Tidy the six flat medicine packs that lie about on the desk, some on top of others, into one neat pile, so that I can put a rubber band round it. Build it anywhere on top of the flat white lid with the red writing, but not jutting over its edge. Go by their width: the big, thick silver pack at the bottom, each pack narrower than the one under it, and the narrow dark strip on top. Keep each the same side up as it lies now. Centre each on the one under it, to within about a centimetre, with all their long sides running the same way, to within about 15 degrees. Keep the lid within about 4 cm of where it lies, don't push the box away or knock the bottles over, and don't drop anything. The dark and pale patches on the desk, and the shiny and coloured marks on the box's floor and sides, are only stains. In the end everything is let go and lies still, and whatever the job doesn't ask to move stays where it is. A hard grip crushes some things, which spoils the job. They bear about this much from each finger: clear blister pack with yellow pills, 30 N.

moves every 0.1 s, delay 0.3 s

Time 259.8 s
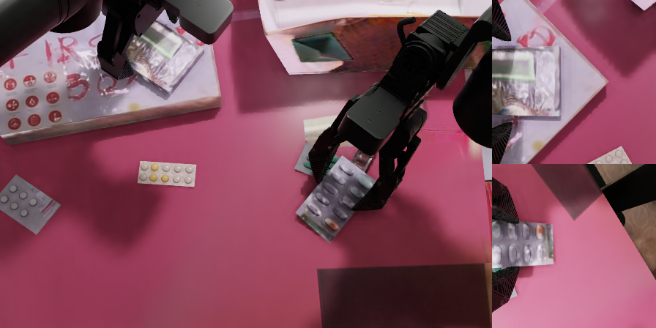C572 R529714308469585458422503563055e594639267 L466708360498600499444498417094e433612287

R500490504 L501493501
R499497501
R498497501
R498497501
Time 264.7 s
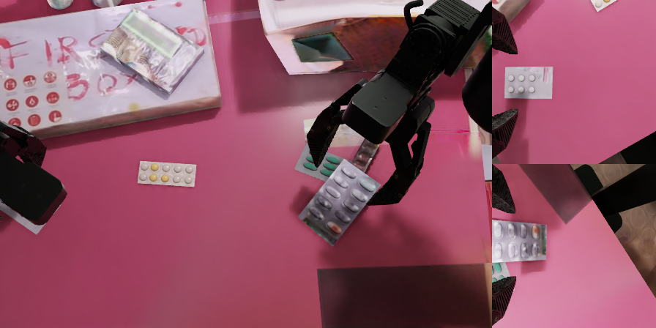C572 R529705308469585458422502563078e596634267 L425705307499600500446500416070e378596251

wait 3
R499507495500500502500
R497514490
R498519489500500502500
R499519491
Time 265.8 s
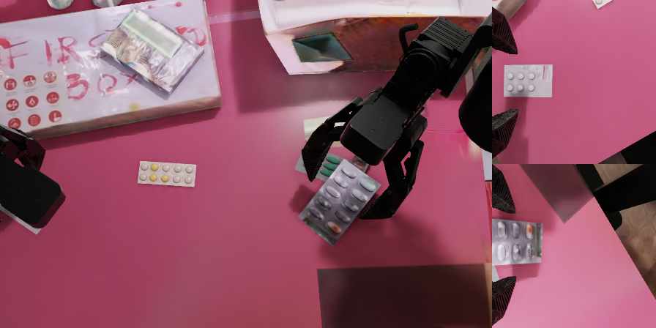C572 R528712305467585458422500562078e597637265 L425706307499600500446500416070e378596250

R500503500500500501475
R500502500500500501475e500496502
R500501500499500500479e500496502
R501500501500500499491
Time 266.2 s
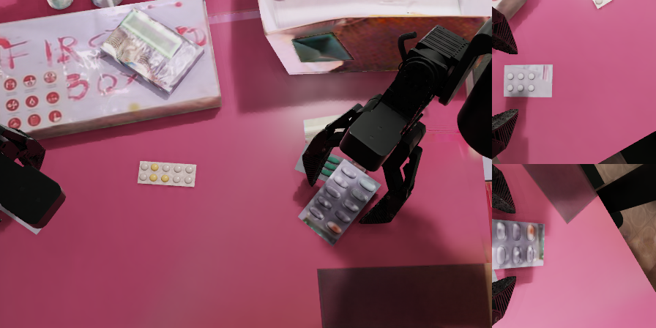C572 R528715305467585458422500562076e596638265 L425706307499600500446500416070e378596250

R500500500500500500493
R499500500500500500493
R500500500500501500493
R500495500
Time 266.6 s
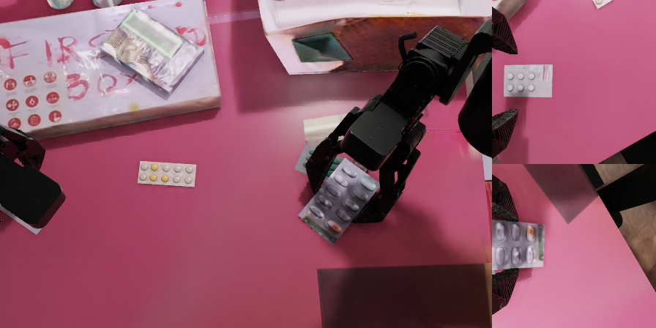C572 R528715304466584458422500562060e596637266 L425706307499600500446500416070e378596250

R500490499
R501480501
R501474502
R501481503
R501493502
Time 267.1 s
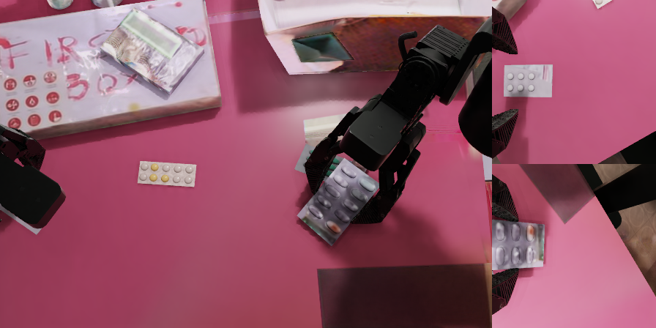C572 R528713304466584458422500563060e597637265 L425706307499600500446500416070e378596250

hold
hold
hold
R494488503499504500490
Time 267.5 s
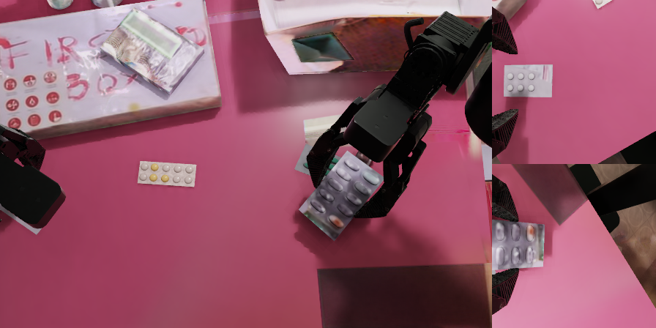C572 R528707304466584458422500563060e599634265 L425706307499600500446500416070e378596250

R486478506499509500490
R477476512500513501504
R472481514500517501500
R471486515499518501500
R470487516499517502490
R468489518500517502490
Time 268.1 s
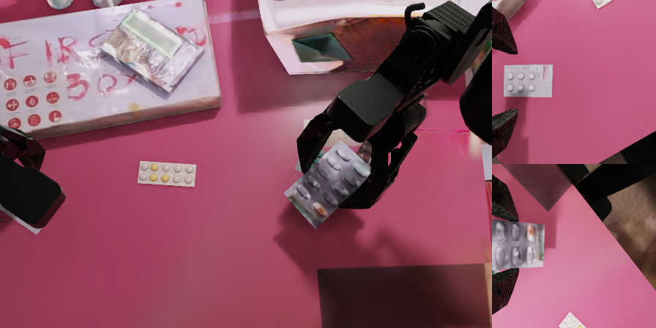C572 R521701308460583462433501574060e599632266 L425706307499600500446500416070e378596250

R467490518500517501504
R468492518499517501500
R468492519499516502500
R468493520500516502490
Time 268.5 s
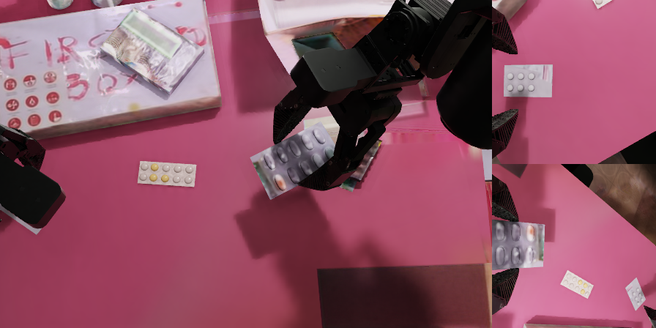C572 R510697315450582473456502590060e597631267 L425706307499600500446500416070e378596250

R468494520500516502490e480511508
R469496520499515502504e478513507
R468497520499515503500
R469498522499516503490
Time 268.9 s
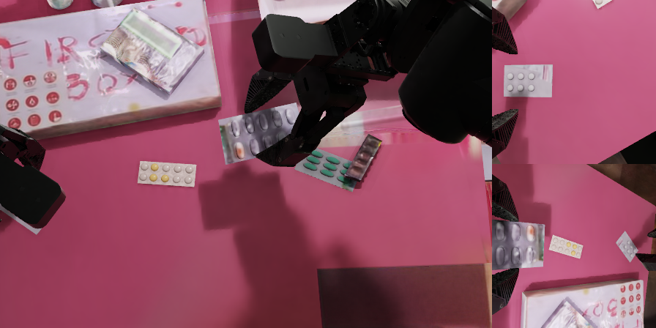C572 R499695324444581487480502598060e592632271 L425706307499600500446500416070e378596250

R470497523499516502490
R471498523499515502504
R470498523500514502500
R471500523500514502490
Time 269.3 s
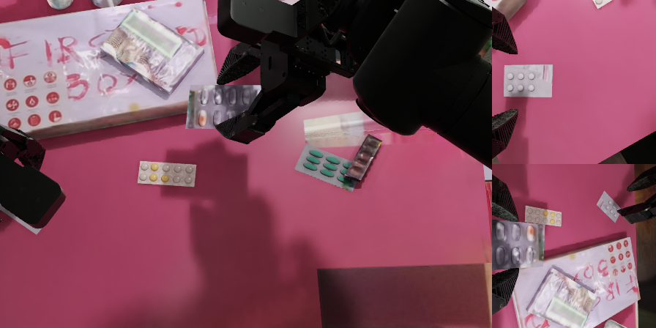C572 R488694334440580500503503600060e582636274 L425706307499600500446500416070e378596250

R471500523499514503490
R472500523499514503504
R473501523499514502500
R481501512499508502490
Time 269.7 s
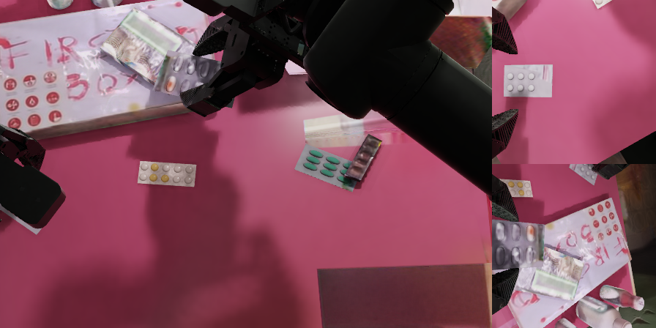C572 R478694345440579513525503597060e571639277 L425706307499600500446500416070e378596250

R483502510500506502490
R487503515500508501504
R484503513499507501500
R488501509500505501490
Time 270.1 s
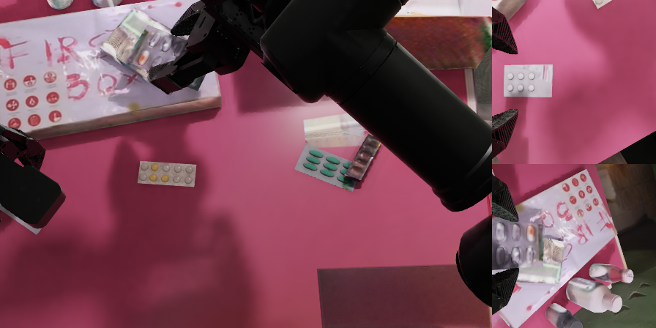C572 R470694353441577522540504592060e559641278 L425706307499600500446500416070e378596250

R491502508500504501490e492493503
R492503507500504501504e494492503
R496504508501503499500
R494503505500502500490
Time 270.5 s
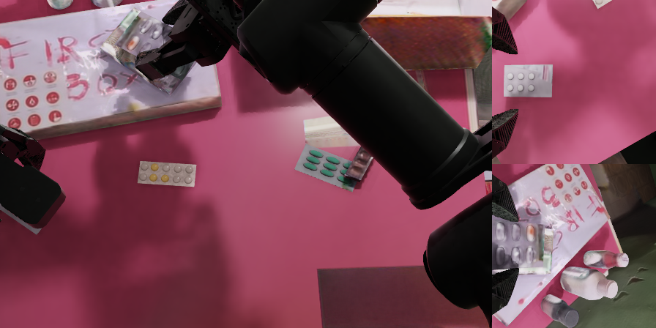C572 R466695357442577527548505588060e553641278 L425706307499600500446500416070e378596250

R495504504500502500490
R497502503500501500504
R497499501
R498499500500500500490
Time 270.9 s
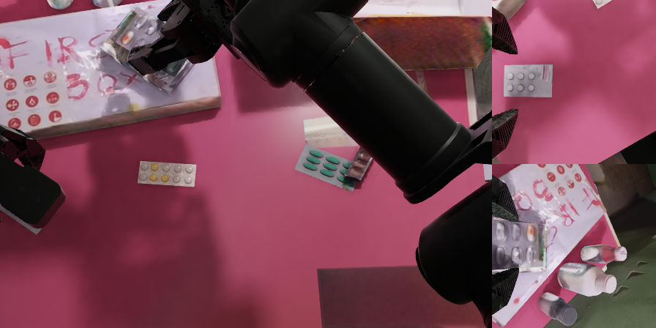C572 R464697360443577530552505586060e550639279 L425706307499600500446500416070e378596250

hold
R499499500501500500504
hold
R499500500500500500490e506488505
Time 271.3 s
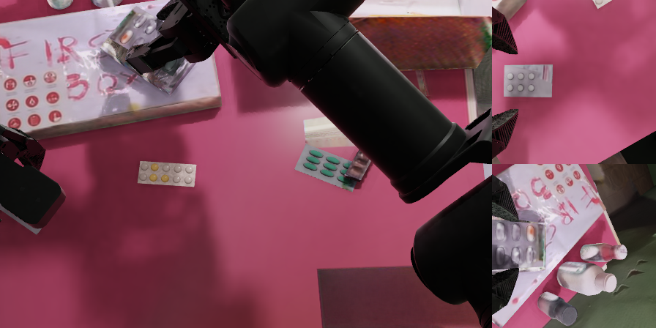C572 R464697360443577530552505585060e550639279 L425706307499600500446500416070e378596250

Re512474510
R508500506502501498504e513466512
R510500508502501497500e511463511
R513500514503502497500e506459510
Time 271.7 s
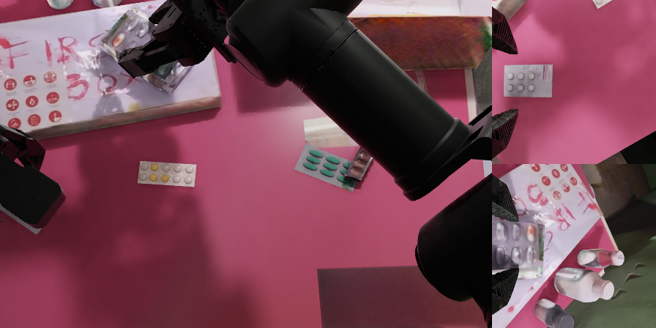C572 R461697359441576529551507586060e550636280 L425706307499600500446500416070e378596250

R516495523506504497490e504454509
R519493525506506497490
R517496520504505498504
R513497517502505500500e503477503
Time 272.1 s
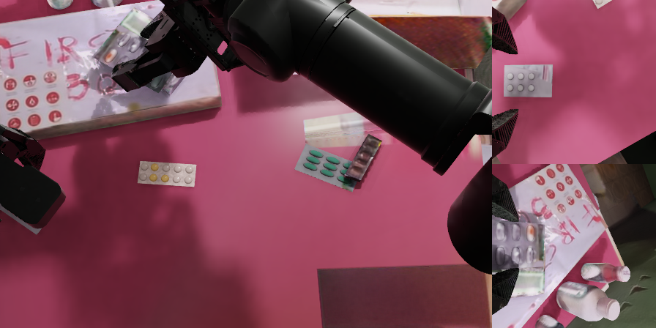C572 R459698355441577525548509587060e553626283 L425706307499600500446500416070e378596250

R511497515502504500500e503478503
R515496520504505499490
R514495520503505500490
R513496518502505500504
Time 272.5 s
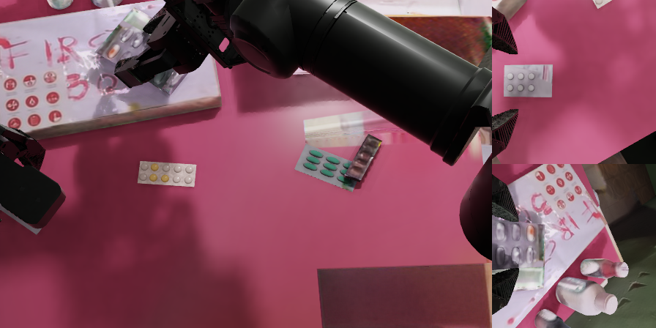C572 R460698356442577526548508587060e553622284 L425706307499600500446500416070e378596250

R512499513501504500500
R507502506500503500500
R505504501499502500490
R502502500
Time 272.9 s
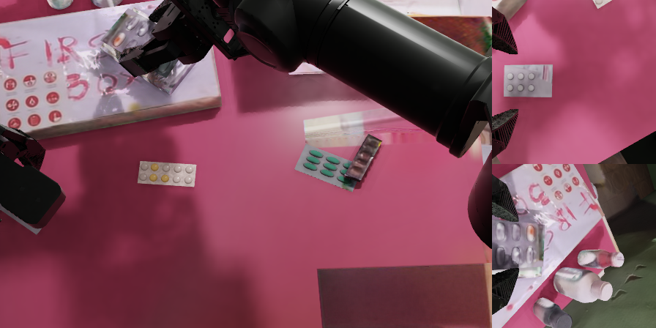C572 R462696360443576529550505586060e553619284 L425706307499600500446500416070e378596250

R501501500500501500504
hold
hold
R500500500500500500490
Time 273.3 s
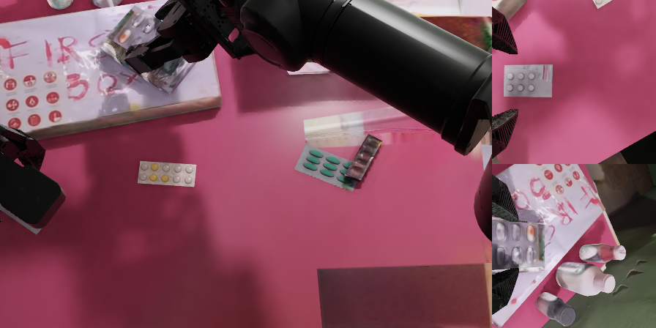C572 R463697361443577531552505585060e554618284 L425706307499600500446500416070e378596250

hold
R497508501500501500504 L500514501499501498500
R495515503 L500526501498501498500
R495516500 L498522499
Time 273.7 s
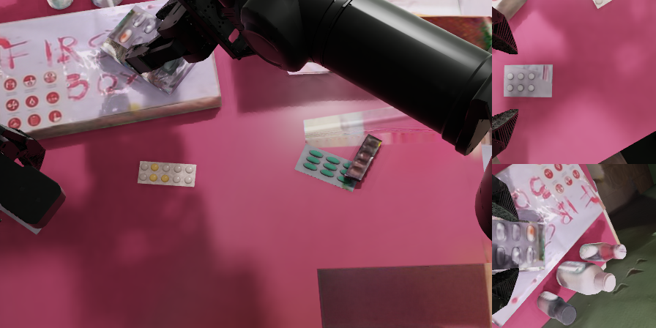C572 R464697361444577531553504585060e554619284 L425706307499600500446500416070e378596251

R496512498499500500490 L500513498
R498510499 L501509500
R499509499500500500504 L500508500
R499508498 L500505501
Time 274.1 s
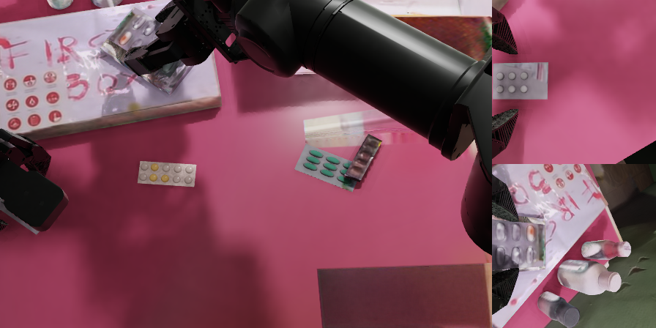C572 R463701362444577532554505584060e551621284 L425713307501600498445499416070e379598253

R499504498500500500514 L500502501500500499474
R499503498500500500514 L500501501500500499474
R499502499500500500511 L499500501500500500480
R499501499500500500505 L500500500500500500492
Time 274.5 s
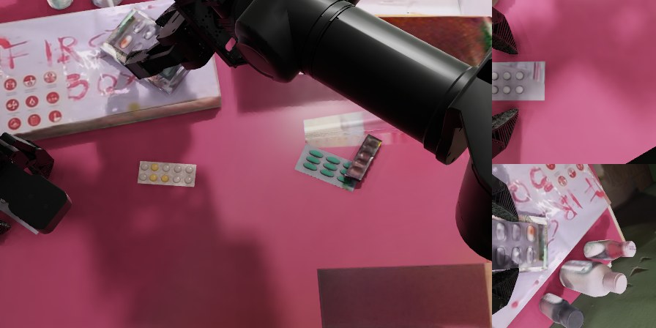C572 R462704362444576532554505584061e551622284 L425716307501600498445499416067e380599255

L500501500500500500495
L499501500500500500495
L499501500500500500495
L500501500500500500505
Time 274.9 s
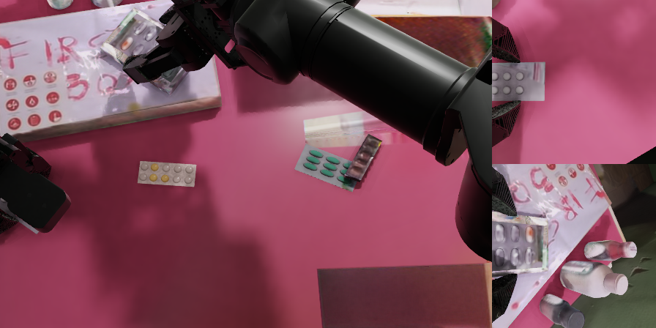C572 R462704362444576532554505584072e551622284 L425716307502600498445499417050e380599254

R500495500 L500496500
R500490500 L499491500
R500480501 L500481500
R500472502 L501474501
R500479503 L502481502
R500490504 L502492502
L501498499
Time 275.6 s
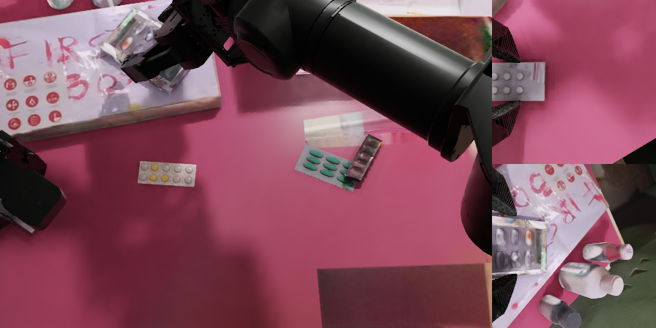C572 R462700361444577531554505584072e552620284 L425711306501600498445499416050e379598253

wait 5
R510501492499505499500 L504490505
R519501484499511498500 L508481510
R526502479499513499496 L512479519
R529503477499514499500 L514482522
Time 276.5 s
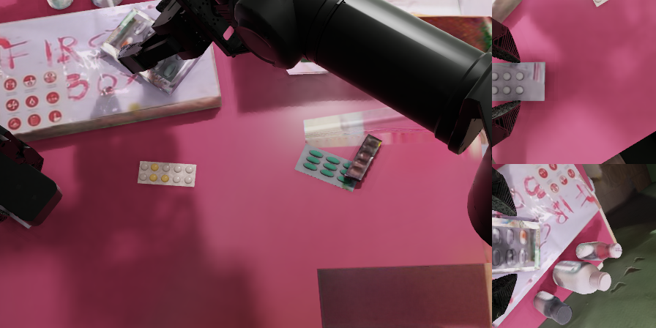C572 R463696361445577533555504583072e554619284 L425708307502600498445499416050e378597251

R531505476498515499494 L515486524
R530504476498515499495 L516490524
R531504478498516499494 L516493525500500501500
R531504478498516499500 L517494524
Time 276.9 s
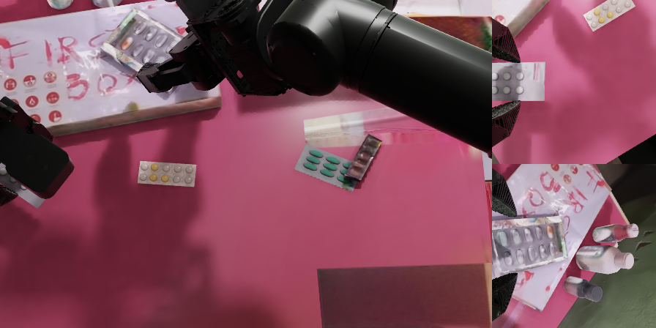C572 R473697354455578542571503571070e567622283 L430700313502600498445499416050e382593255

R531505478498516499494 L518495525
R531505478498516499500 L518496525
R532506479497517500494 L518497525
R533506480497517500500 L518497524500500501500
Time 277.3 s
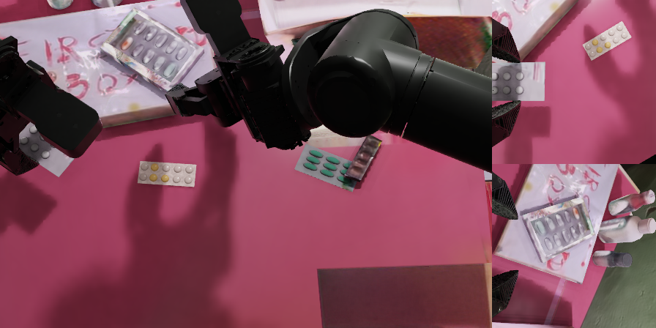C572 R485698345467580550585502552064e579627278 L437697322501600498445499416050e390591263

R534506481497517499494 L518498525
R533505482497517499500 L518499525
R533505483497518499494 L518500525
R534505483497518499495 L518500524
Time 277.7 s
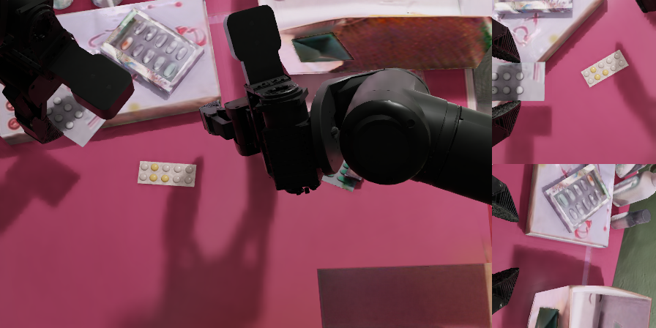C572 R499699338482582554596502529058e588633273 L444695332501600498445498416050e398591271

R534505484497518500494 L519501525501499501500
R535505485497519500495 L519501525
R536506486497519499494e514498491 L519502524
R535506487497518500495e513494493 L518502524
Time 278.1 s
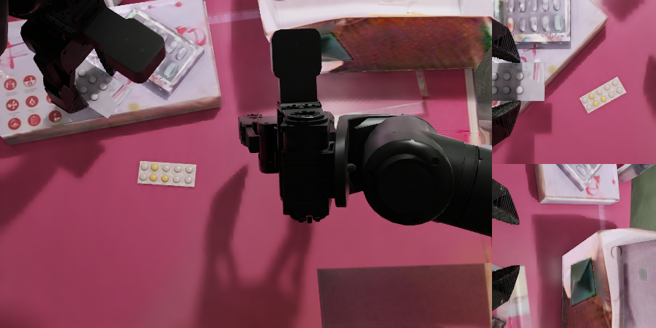C572 R512701332497584554600501504053e594636268 L452695341500600498445498416050e408594278

R523503493498510499500 L511502515
R520502495498509499495 L510503512
R521502495498512500500 L510503513
R522503494498512500500e507491499 L512503513
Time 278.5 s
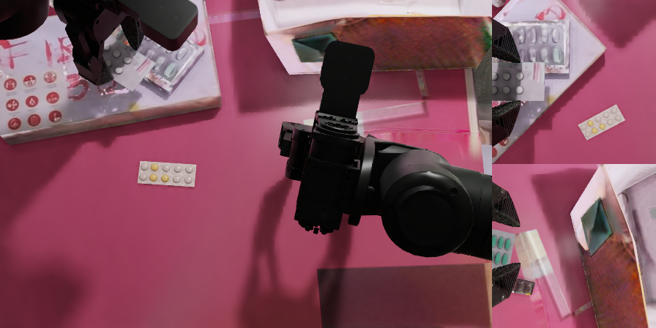C572 R525703327510586550598501479047e599637264 L459695350499600498446498416050e418598283

R514502496499507500500e505487502 L508502509
R512500499500505499500 L506503507
R512500499499506500500 L506503507
R512502497499505500500 L505503506
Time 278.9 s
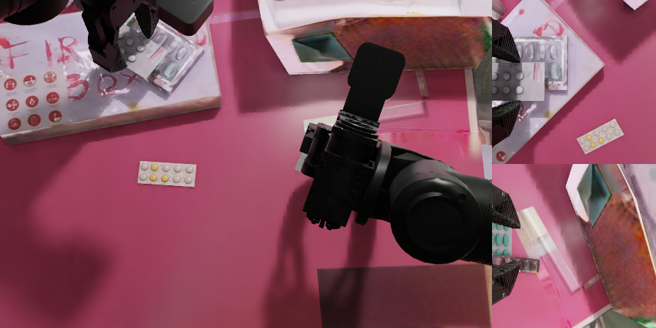C572 R533704325517587546593500464043e601636263 L462696355499600498446498416050e423601285

R510501497499504500500e502487503 L504502505
R508501497499504500500e501484506 L504502505
R508498501500504499500 L505502505
R507499500500504499500 L504503504
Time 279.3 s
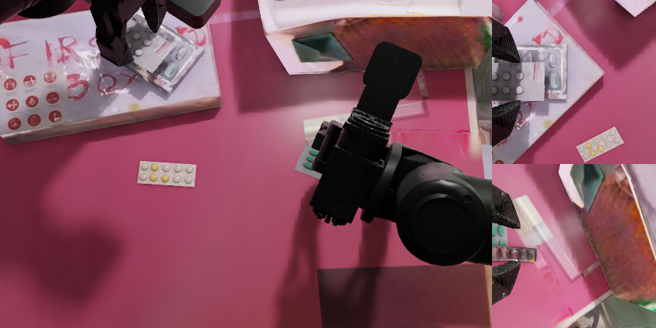C572 R537704325520588543591500458043e602634263 L464697357499600499446498416050e427603286

R507501498500503500500 L504502504
R505501498e501489503 L503502502
R503501498e500489504 L502501501e501507501
R502498501 Le500506500
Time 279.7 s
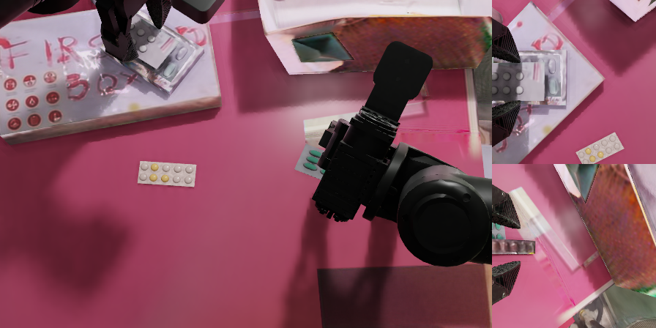C572 R539704325523588542588499453043e602630264 L465697359499600499446498416050e429605287

hold
hold
hold
hold
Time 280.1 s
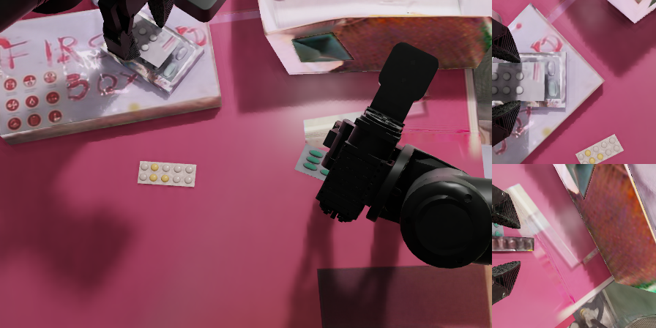C572 R541704324523588542588500452043e602627265 L466697359499600498446498416050e430606287

R498506498499501498500 L501502501500500501500
R496513495499501496500 L503504502
R494518495499500497500 L503505502
R496520494499500498500e487496511 L502506502
R499517497e489490511 L501507501
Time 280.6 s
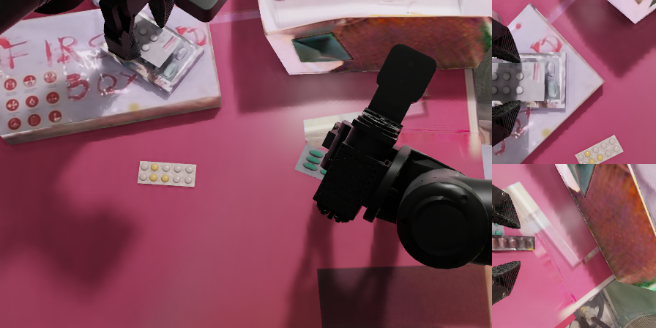C572 R540705324525588541587498451043e601628265 L466698360499600498446498416050e430607287

R500510501 L501509500
R500505503 L500508500
R499505501 L500506500
R499503500500500500471e495492506 L500503500500501501514
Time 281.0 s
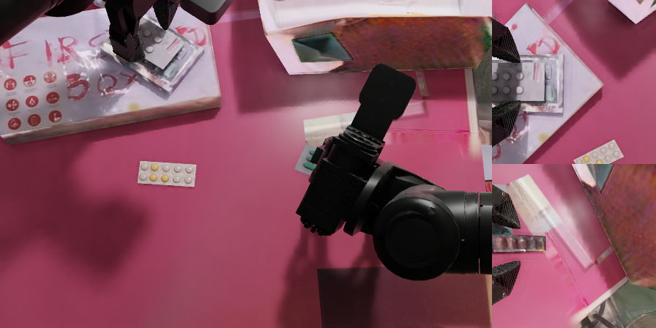C572 R539712322527587540587495451043e597627269 L467700360499600498446498416050e432609287

R500502499500500500471e496491505 L500501500500501501514
R500498502500499499478 L499500500500500501512e499505500
R498499501500499500491 L499500500500500500506e498505500
R498500501500500500493 L502501499
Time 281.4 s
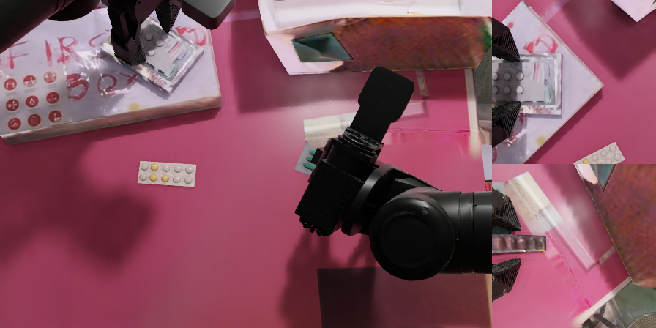C572 R539714322527587540587495451030e596626270 L467702360499600498445498416055e433610287

R499500501500500500493
R500500500500500500493
hold
R500495500 L500494500
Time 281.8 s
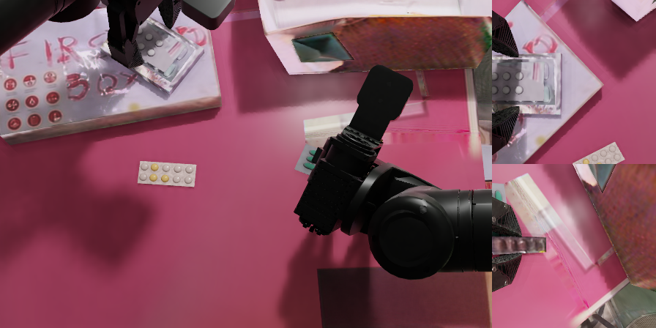C572 R539713322527587540587495451022e596625270 L467703360499600498445498416063e432611287

R500490500 L500490500
R500481501 L500480501
R500474501e500473505 L500474501
R500481502e499477505 L501481502
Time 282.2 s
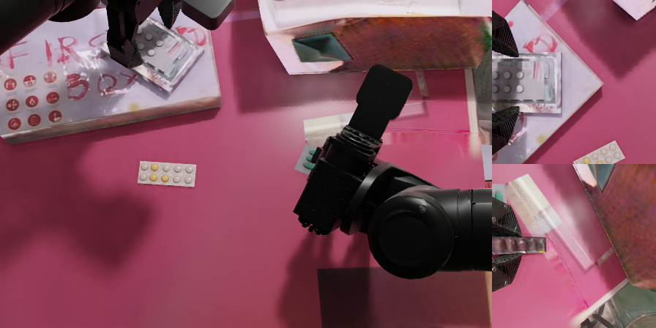C572 R539713322528587540587495451022e596624271 L467702360498600498445497416064e432610287

R500489504 L501492502
hold
hold
hold
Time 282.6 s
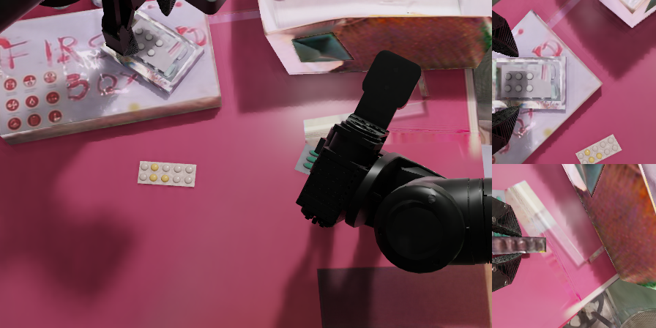C572 R539706323528587540587495451022e596618271 L467695360498600498445498416064e431607287

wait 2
R507502501502494500490 L500501496499498500500
R515504501504488500490 L501502491499497499500
R526501500505486499490 L502502489500497499500
R529496500505485500504e533480473 L501501489500496499500
R528499501505487501500e530483472 L501501488499496499500
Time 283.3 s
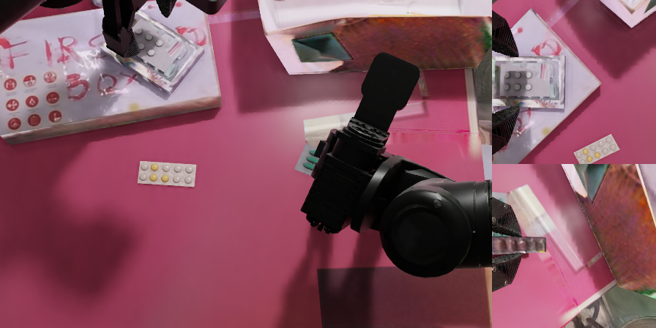C572 R539706323524586544590497457022e599616270 L467695359499600498447497415064e430606287

R527503503505488500490 L501502488499496499500
R518515501503494500490 L501502487500496499500
R511522500 L501502486500496499500
R504521498500500500504 L501501486499496498500
